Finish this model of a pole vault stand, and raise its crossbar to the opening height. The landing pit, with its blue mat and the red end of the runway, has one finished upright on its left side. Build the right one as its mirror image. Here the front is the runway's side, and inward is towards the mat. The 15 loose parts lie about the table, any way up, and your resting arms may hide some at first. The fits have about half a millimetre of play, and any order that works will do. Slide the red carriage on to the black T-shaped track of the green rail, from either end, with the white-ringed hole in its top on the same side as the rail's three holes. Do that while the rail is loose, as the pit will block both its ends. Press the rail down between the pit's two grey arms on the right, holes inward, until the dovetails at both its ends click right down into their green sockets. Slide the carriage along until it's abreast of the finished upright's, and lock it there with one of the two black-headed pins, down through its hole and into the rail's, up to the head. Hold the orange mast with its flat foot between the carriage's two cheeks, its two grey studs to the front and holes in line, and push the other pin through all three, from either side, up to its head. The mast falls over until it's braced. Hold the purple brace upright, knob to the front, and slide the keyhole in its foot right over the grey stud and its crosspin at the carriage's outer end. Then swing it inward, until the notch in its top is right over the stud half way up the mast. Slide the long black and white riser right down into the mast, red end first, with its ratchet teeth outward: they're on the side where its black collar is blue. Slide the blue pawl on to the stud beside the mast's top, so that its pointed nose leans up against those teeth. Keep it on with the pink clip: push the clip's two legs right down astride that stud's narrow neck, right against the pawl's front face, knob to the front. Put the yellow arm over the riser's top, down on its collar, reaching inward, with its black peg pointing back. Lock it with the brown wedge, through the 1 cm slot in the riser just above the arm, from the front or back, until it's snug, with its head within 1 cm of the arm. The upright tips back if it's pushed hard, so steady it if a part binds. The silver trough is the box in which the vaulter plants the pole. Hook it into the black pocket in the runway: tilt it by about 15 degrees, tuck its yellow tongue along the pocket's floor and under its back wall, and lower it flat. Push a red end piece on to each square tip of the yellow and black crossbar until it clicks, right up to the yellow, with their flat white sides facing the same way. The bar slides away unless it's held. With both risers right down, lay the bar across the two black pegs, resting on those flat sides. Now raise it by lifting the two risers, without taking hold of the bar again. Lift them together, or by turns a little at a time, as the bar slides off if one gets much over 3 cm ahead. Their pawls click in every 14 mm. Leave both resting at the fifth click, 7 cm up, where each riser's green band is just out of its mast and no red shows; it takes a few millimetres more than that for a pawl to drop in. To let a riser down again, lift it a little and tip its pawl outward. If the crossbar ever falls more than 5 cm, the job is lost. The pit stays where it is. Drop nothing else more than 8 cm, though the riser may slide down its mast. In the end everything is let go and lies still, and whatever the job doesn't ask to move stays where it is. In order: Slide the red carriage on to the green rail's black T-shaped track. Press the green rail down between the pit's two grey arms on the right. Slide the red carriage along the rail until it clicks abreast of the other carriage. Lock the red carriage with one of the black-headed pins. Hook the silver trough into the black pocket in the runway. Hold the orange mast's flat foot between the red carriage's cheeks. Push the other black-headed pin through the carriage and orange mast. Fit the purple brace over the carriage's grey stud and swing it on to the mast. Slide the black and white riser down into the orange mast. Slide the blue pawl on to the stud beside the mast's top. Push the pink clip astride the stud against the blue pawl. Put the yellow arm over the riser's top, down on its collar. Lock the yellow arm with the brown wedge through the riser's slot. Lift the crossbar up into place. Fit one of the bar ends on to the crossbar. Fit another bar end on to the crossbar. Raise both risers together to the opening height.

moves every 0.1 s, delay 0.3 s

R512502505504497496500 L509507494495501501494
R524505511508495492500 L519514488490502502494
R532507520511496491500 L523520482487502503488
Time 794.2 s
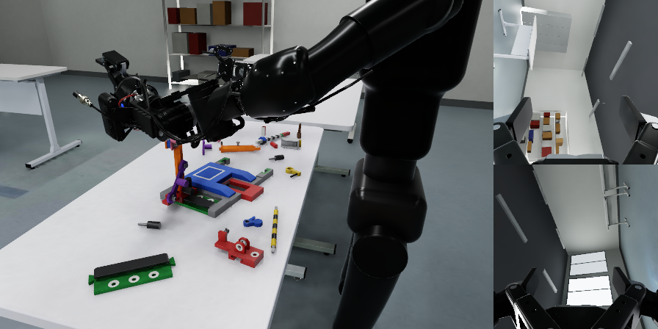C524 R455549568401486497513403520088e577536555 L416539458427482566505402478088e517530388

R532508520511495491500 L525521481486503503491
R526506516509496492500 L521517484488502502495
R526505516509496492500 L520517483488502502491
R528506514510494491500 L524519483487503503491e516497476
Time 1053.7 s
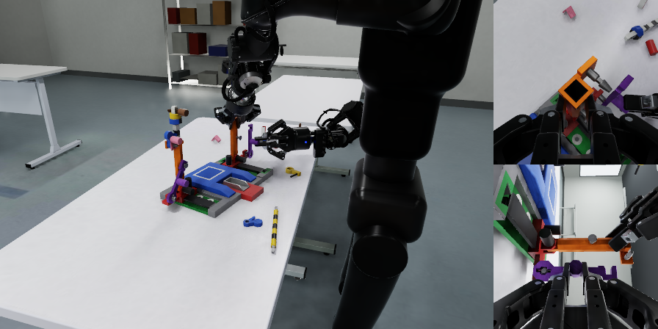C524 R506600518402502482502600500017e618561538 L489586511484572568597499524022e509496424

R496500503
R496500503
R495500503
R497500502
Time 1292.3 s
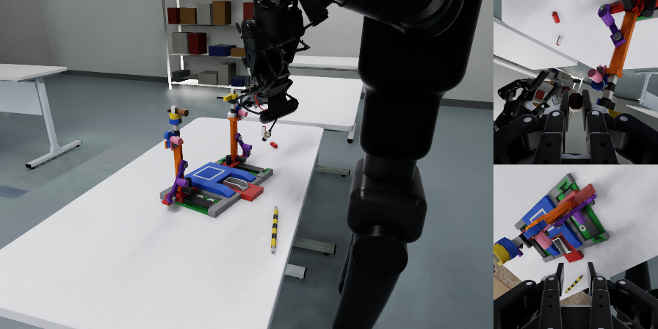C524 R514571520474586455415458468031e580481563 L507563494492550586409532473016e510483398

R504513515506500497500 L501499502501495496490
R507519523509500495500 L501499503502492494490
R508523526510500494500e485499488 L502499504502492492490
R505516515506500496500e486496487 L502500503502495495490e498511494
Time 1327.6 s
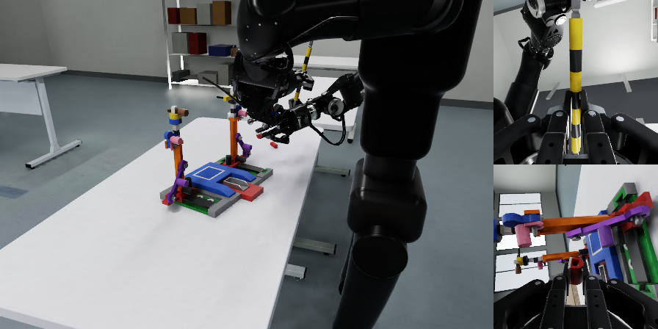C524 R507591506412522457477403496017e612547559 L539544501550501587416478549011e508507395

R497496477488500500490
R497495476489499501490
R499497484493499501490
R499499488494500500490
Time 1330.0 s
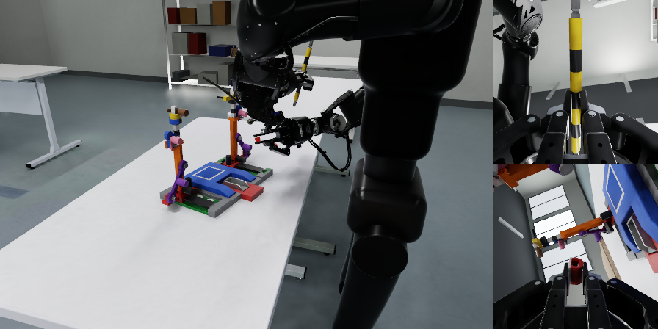C524 R507589486413506451481404522017e610557547 L539544501550501587416478549011e508507395

R506506518518498505490
R506505518518498505490
R507504517518498505490
R507503517518497506490
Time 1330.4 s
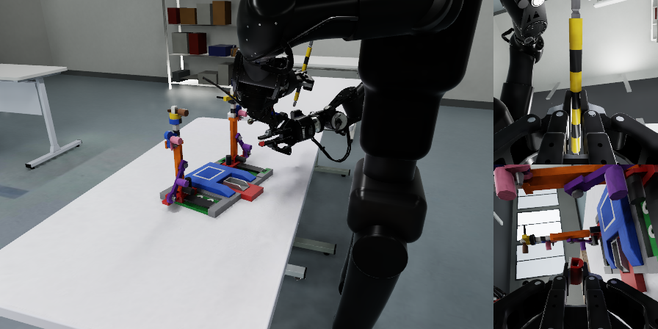C524 R509593493413513452488401495017e612553552 L539544501550501587416478549011e508507395

R507503516518497506490
R508503515517496505490e506490509
R509503513517495505490
R510504512517495505490
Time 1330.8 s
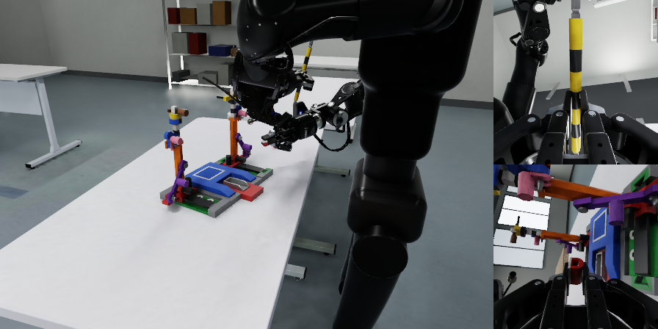C524 R512594500414519453497405469017e613549557 L539544501550501587416478549011e508507395

R511505509517494505490
R512504506516493505490
R513505503515492505490
R515506500515490505490
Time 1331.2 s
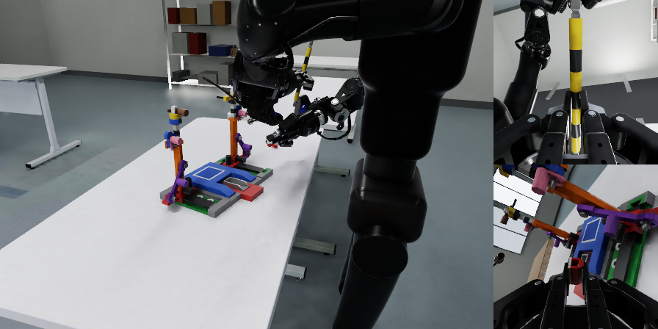C524 R516596504416524451508416446017e615545561 L539544501550501587416478549011e508507395

R516506498515489504490
R517506496514488504490
R517505494513487504490
R516503494512487504490
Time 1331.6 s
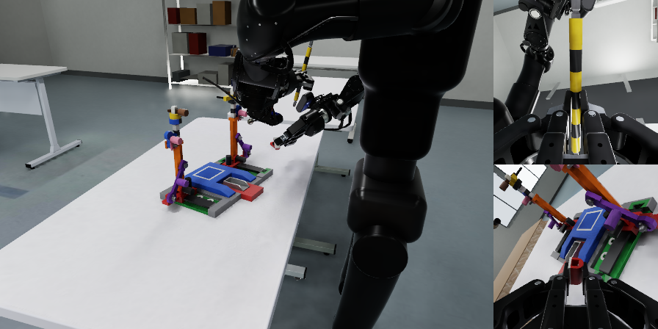C524 R522599504422530445522431431017e615541564 L539544501550501587416478549011e508507395

R515502494511487505490
R513499496511487506490
R510496497512487506490
R506493500512487507490
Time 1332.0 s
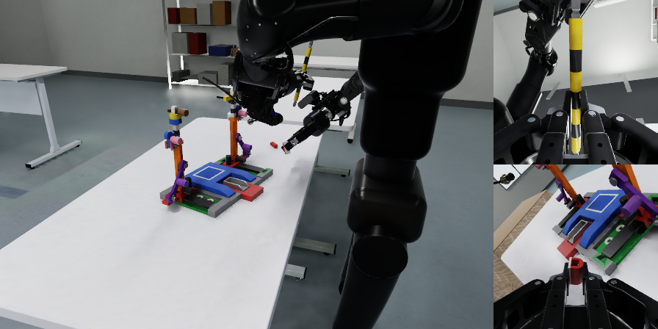C524 R529601501431536437540446426017e614537567 L539544501550501587416478549011e508507395

R504490502512488509490
R502488503512489510490
R500486504511490510490
R498483506511490511490
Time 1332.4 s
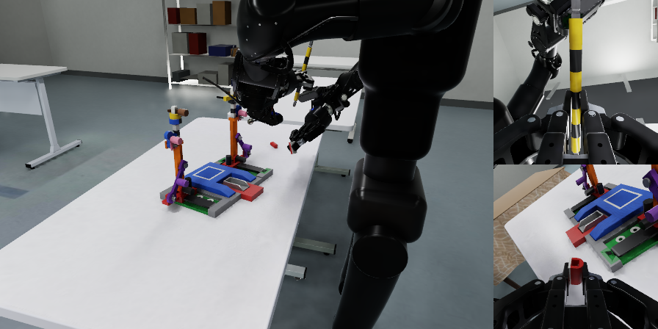C524 R532599500440541432559465427017e612532569 L539544501550501587416478549011e508507395

R497482506511490512490
R496480506511490512490
R495479505511491512490
R495477505510491513490
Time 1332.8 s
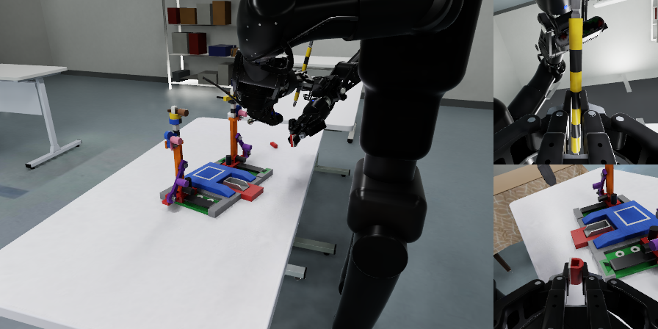C524 R532593502444543430573487433017e611526572 L539544501550501587416478549011e508507395

R495476504510491513490
R495477503509491511490
R496478501507492510490
R498487500504496506490
